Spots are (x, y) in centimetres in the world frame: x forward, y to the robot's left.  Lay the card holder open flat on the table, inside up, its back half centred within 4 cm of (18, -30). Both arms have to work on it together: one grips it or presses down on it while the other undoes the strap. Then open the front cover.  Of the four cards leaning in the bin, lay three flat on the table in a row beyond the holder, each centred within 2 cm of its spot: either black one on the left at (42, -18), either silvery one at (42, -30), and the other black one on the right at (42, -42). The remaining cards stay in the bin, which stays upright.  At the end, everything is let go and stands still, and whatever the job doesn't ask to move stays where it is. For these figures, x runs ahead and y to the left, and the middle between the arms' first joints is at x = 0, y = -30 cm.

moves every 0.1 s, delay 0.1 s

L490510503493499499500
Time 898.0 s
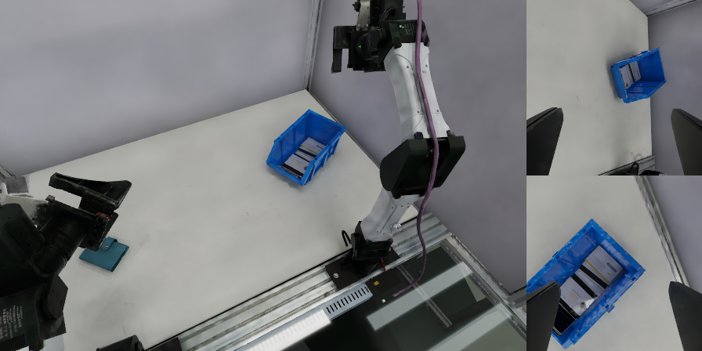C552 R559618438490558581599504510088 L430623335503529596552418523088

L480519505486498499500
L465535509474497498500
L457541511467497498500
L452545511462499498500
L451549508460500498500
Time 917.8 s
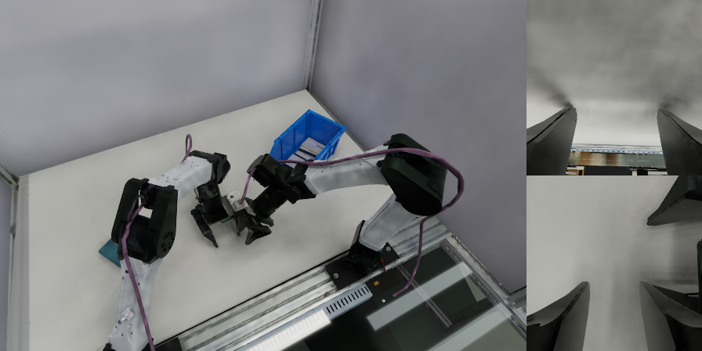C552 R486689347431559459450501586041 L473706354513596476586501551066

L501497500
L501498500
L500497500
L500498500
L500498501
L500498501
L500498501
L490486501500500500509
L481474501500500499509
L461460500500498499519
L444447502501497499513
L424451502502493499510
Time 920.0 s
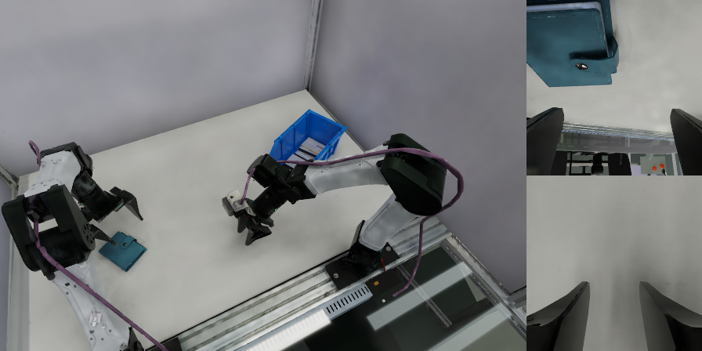C552 R486689347431559458449502586041 L403692353526596486555498584087

L462512489496498499500
L479515490496501499500
L488517494497503499500
L492513496498503500500
L492510497
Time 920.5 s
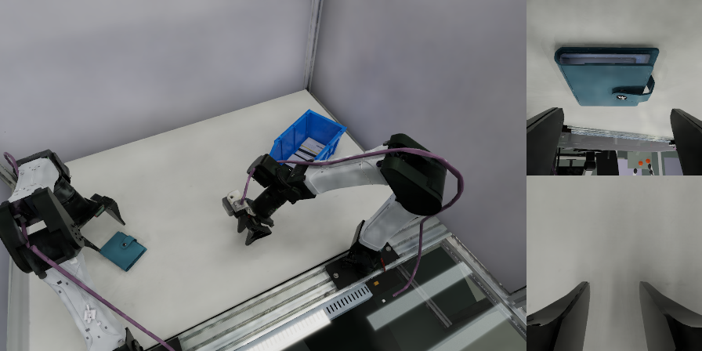C552 R486689347431559458449502586041 L393696351528595485550499587087

L493508497
L493507497
L494507497
L493507496
L494506497
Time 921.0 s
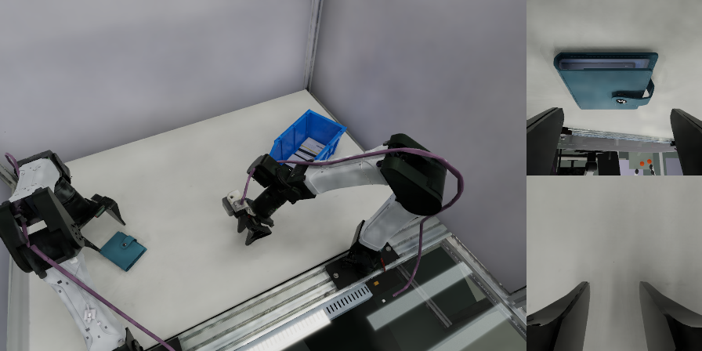C552 R486689347431559458449502586041 L393696351528595485551499586087

L496504498
L496501499
L497499501
L497498501
L498498502
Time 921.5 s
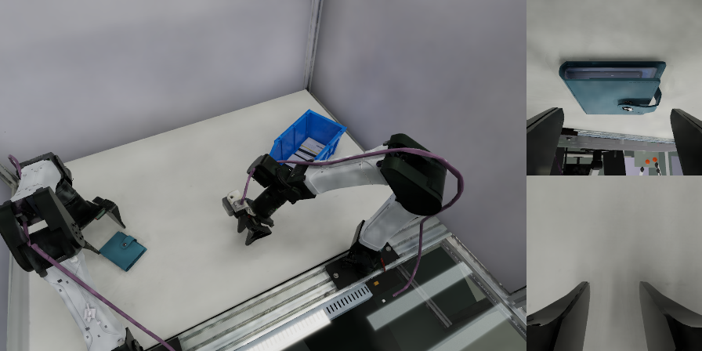C552 R486689347431559458449502586041 L392698350528594482553500585087

L499498502
L500498502
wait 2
L499504500
L498508499
L498512499
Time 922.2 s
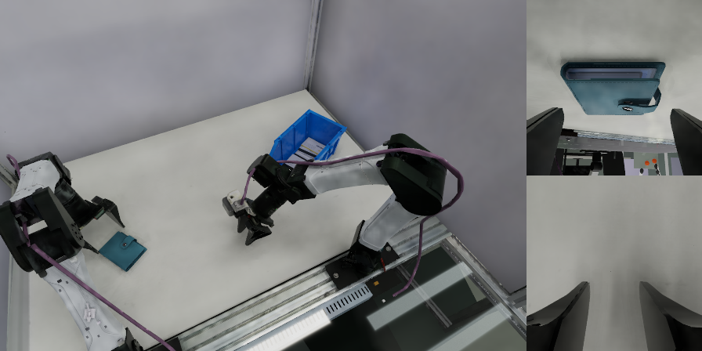C552 R486689347431559458449502586041 L392698351527595483552500585087

L498516497
L500518495
L502520493498500498500
L503520492497500498500
L504520493497500498500
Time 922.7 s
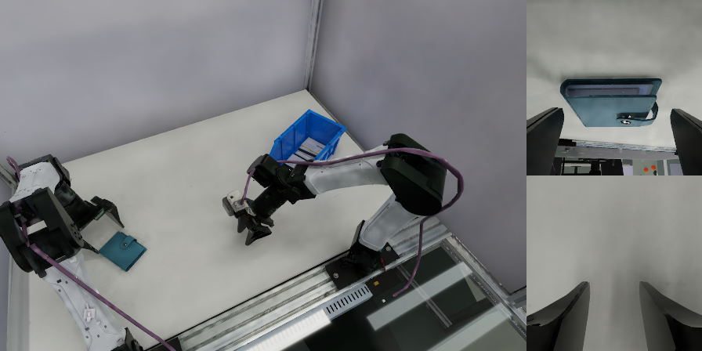C552 R486689347431559458449502586041 L390701352526596486552499585087

L504519494497500498500
L504519493497500498500
L504516493497500498500
L505512492497500498500
L505509492497500498500
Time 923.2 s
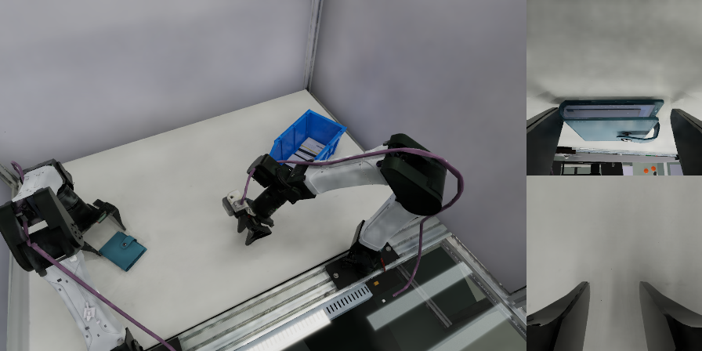C552 R486689347431559458449502586041 L390705352526596486552499586087

L505508492497500498500
L505507492497500498500
L505507492497500498500
L504506493497500498500
L502503496
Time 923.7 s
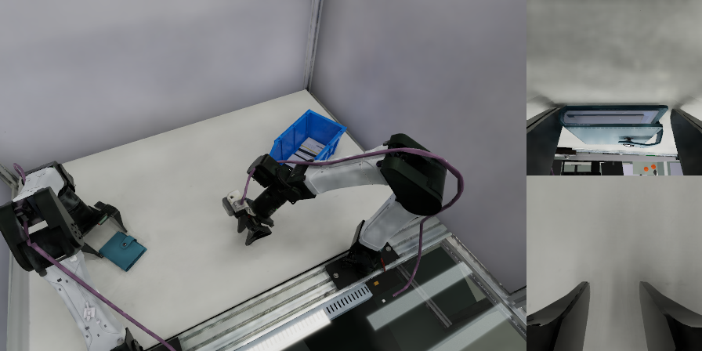C552 R486689347431559458449502586041 L390706351527595485552499586087

L502503497
L501503497
L501503497
L501503498
L501502499
L500502499
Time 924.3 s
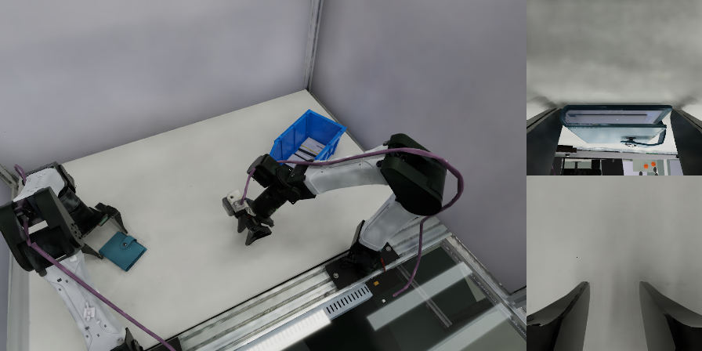C552 R486689347431559458449502586041 L391706350527595484552500586087

L500502500
L500502499
L500502500
L500502500
L500502500
L500502500
L500502500
L500502500
L500502500500500500476
L500502500500500500476
L500502500500500500483
L500503500500500500486
L500502500500500500486
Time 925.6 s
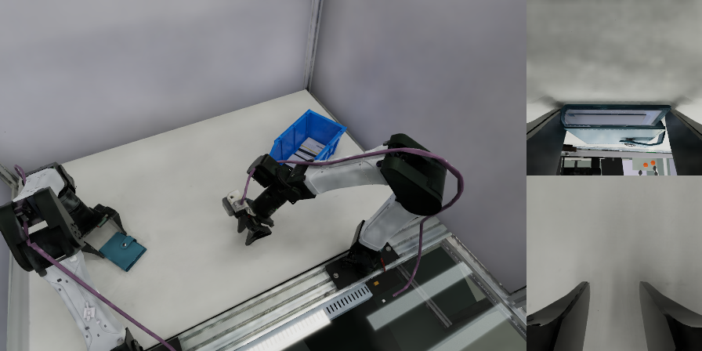C552 R486689347431559458449502586041 L391706350528595483552500586079

L500502500500500500486
L500495500
L500488500
L500483500
L499479500
L499479500
L499479501
L499480503
L498481504
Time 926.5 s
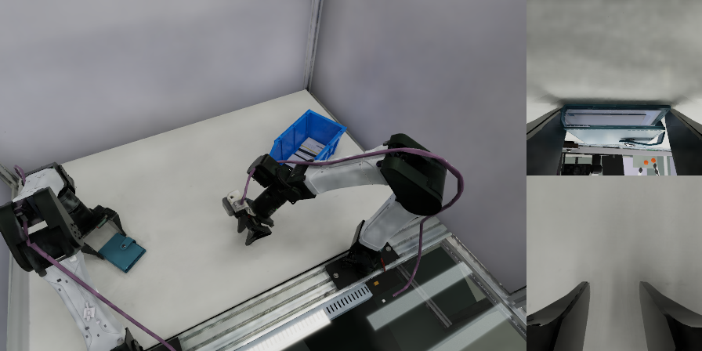C552 R486689347431559458449502586041 L391706349528594482552501586079

L498482505
L498482505
L498484504
L500488502
L501491500
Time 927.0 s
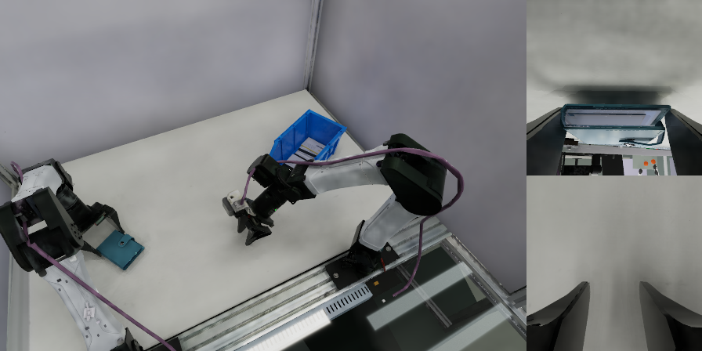C552 R486689347431559458449502586041 L391703350528594482552501586079

L500493501
L499494503
L499495503
L499495503
L499496502
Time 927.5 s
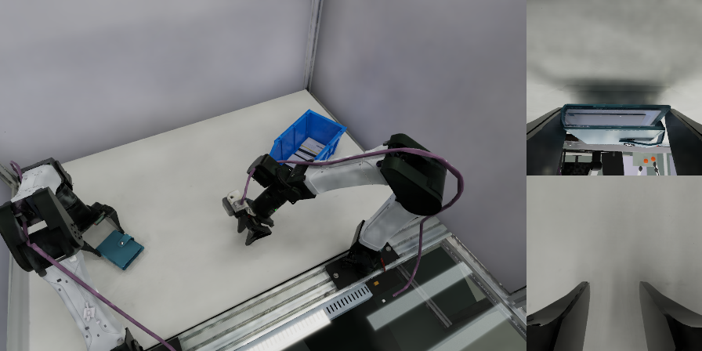C552 R486689347431559458449502586041 L391702349528594481552501586079

L499497502
hold
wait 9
L511502501500502500490
L522502502500504500490
L538502502500507500490
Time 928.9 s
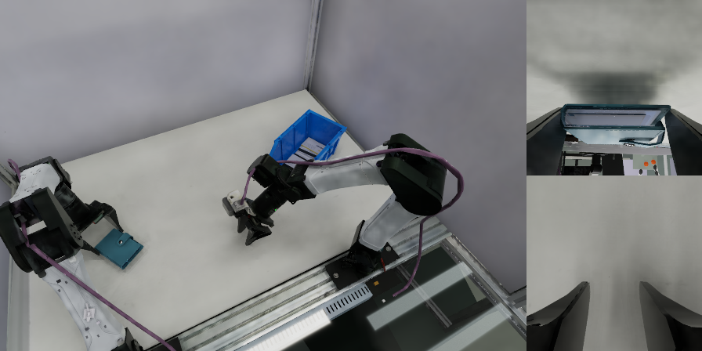C552 R486689347431559458449502586041 L391701350527595483552500585079

L553501501499509500490
L563501502499510500490
L567502503499510500490
L568504503499508499490
L568505502499508499490
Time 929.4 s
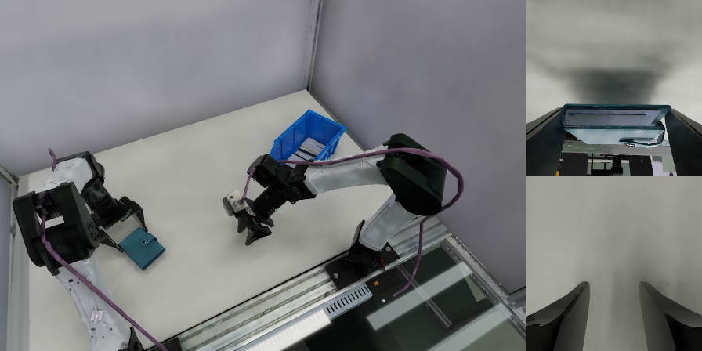C552 R486689347431559458449502586041 L410700351523595480566500575079

L569506501499507499490
L569505500499507499490
L569505500498507499490
L567505500498506499490
L564505499497506500490
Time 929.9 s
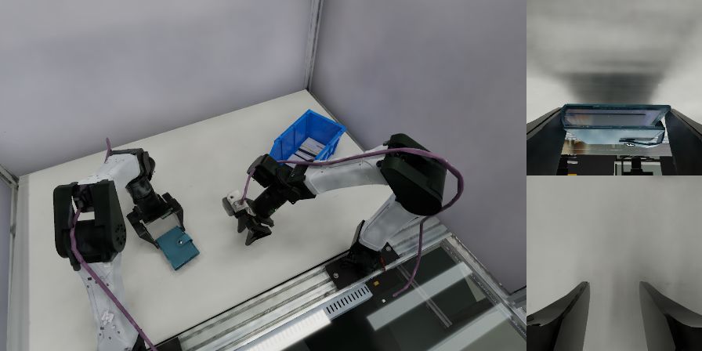C552 R486689347431559458449502586041 L436701353519595477578499563079

L560505499497505500490
L554505501498504500490
L550506502497503500490
L544510501496502500490
L541513499494502500490
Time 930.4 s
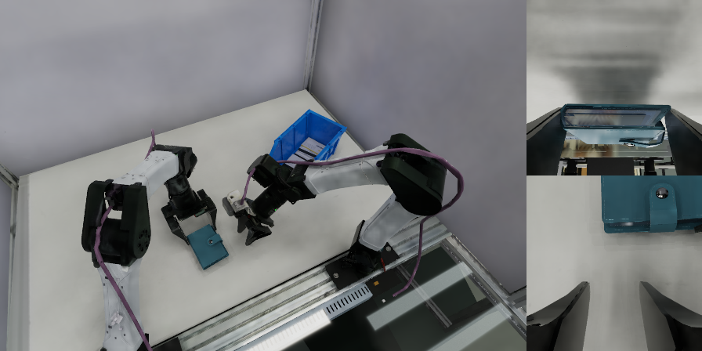C552 R486689347431559458449502586041 L457699354517596478585497552079

L535518495493500501490
L530520494492499501490
L524521494492497501490
L521522496493497501490
L518521496494496501490
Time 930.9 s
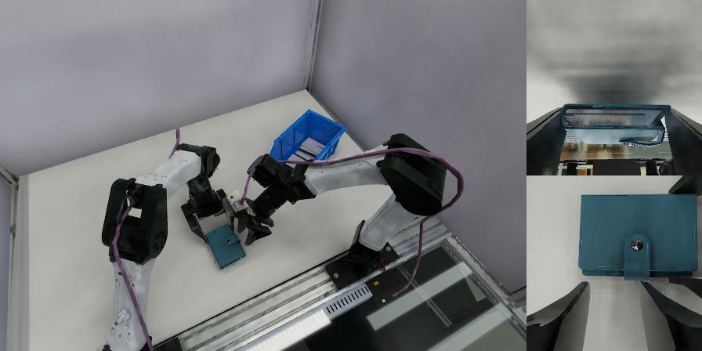C552 R486689347431559458449502586041 L469701355516596477588497548079

L516520496494497501490
L513517497495497501490
L510516498496497500490
L507515498496497500490
L506515497496497500490
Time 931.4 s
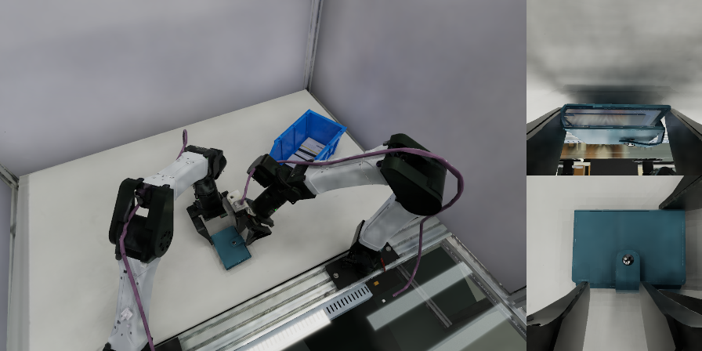C552 R486689347431559458449502586041 L472703355515596476587498549079

L506515497495497501490
L505514496495497501490
L505513496496498501490
L504508497497499500490
L503503499
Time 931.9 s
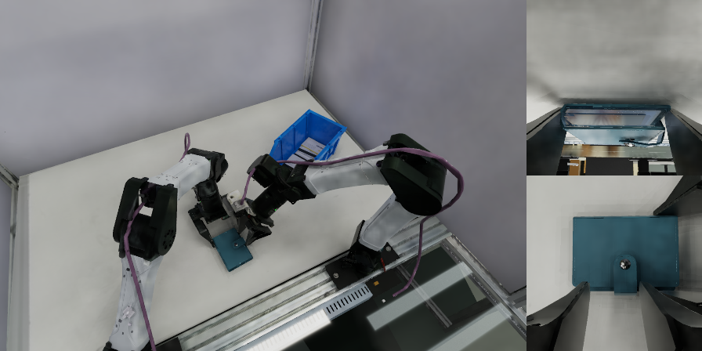C552 R486689347431559458449502586041 L473706354515595473586501551079

hold
hold
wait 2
R495509500
R491518500
R488524501
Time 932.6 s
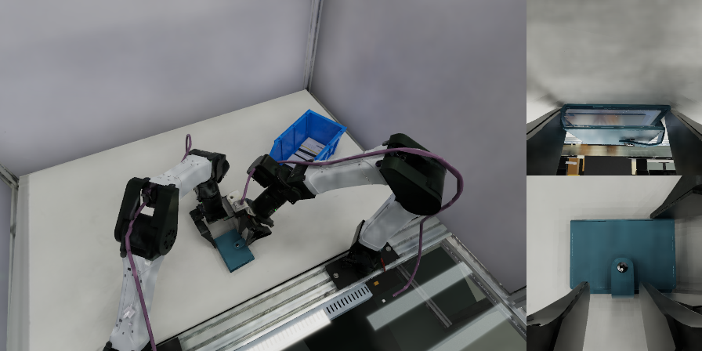C552 R485690347431559458449502586041 L474706354516595472586501551079

R488524501501499502500
R488516501502499503500
R489509501502500504500
R491503501502500504500
R494501500502500503500
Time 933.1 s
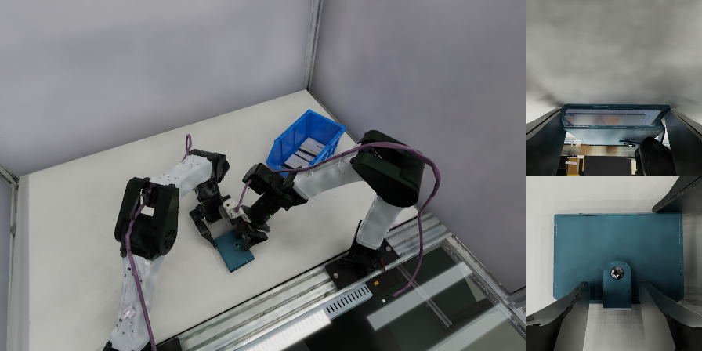C552 R483699347432560457448504586041 L474706354516595472586501551078

R496501500
R497501499
R498501499
R498501499
R498501500500501501472
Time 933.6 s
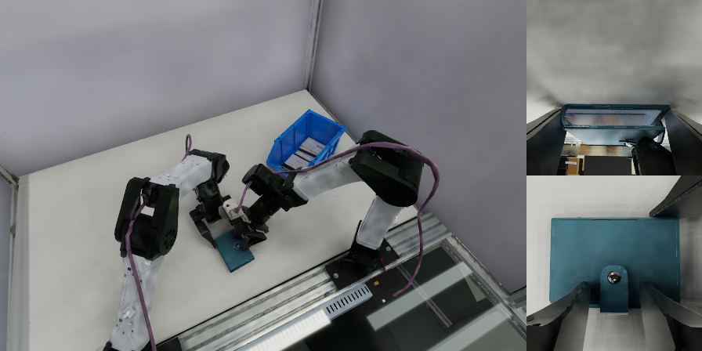C552 R483699347432559457448502585040 L474706354516595472586501551078

R498501501500501501472
R499501501500501500480
R500501500500501500491
R500501500500501500491
R500501501500500500491
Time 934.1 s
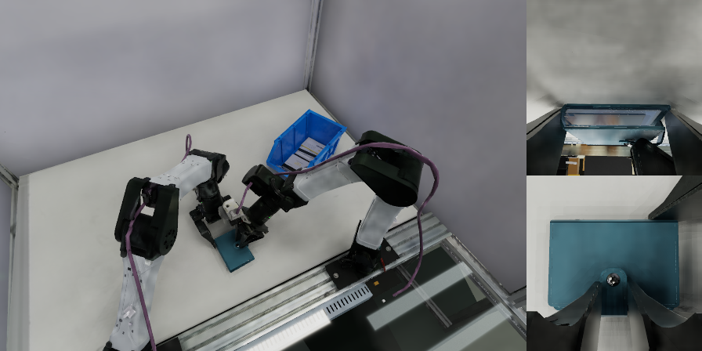C552 R482699347431558457448501586021 L474706354516595472586501551078

hold
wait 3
R501499501499500501490
R501498501498500503490
R501497501497500505490
R501496499496499507490
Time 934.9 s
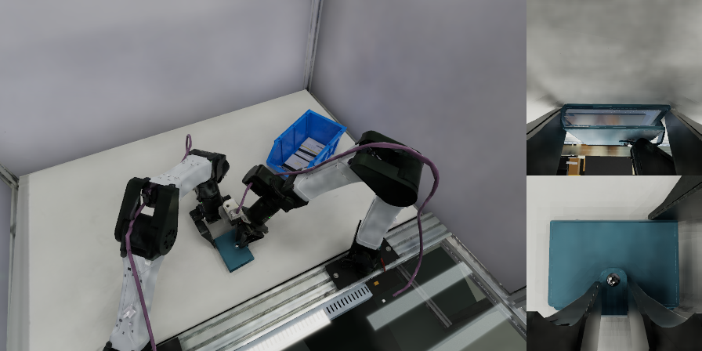C552 R482699347430557457449501586021 L473706354516595472586501551078

R501494500495499507490
R501494499495499508490
R502493500495499508490
R502492500495499508490
R502492500495499508490
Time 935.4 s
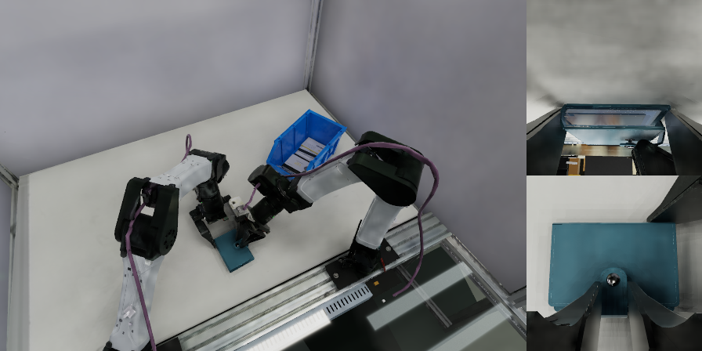C552 R482698347426550455449501586021 L474706354516595472586501551078

R502491500495499508490
R502491500494499508490
R502490500494499508490
R502490500494499508490
R502490500494499508490
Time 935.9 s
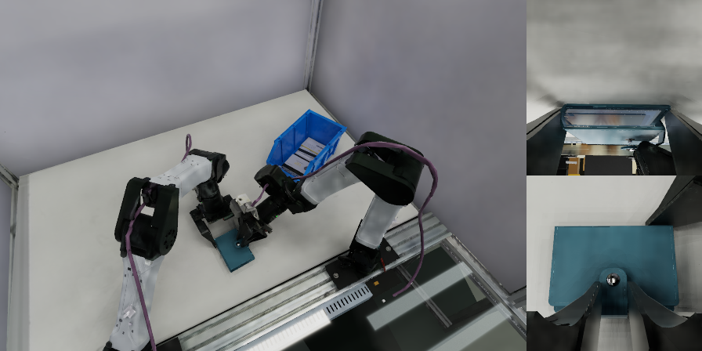C552 R483697348422542453449501586021 L474706354517595472586500551078

R501491500495499506490 L498500500
R500491500496499505490 L498500500
R500492500497499503490 L498500499
R500492500498499503490 L498500499
R500492500498499502490 L498500499
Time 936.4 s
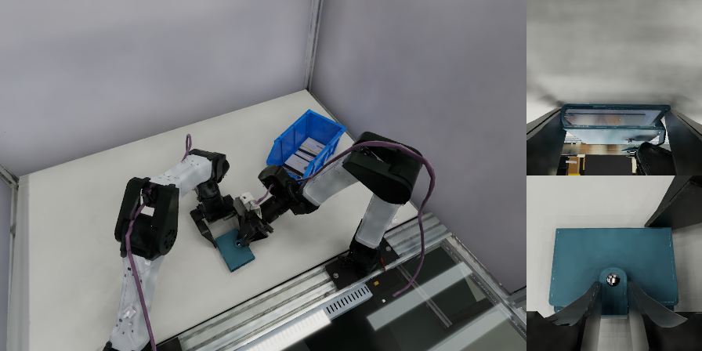C552 R484697348421538452449501586021 L474706354517595472586500551078

R500492500498499502490 L498500499
R499493499 L498500500
R499493500 L498500500
R499494500 L497501500
R499494500 L498501500
